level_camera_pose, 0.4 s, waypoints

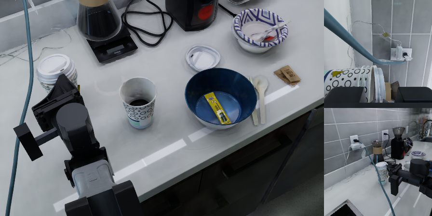R -218 663 544, -56 4 83, -2 -100 3, 12. Camera 813, 0 82 58, 100 0 0
R446666386444504583498400503012

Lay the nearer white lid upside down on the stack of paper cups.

R446665384444499583500400499012
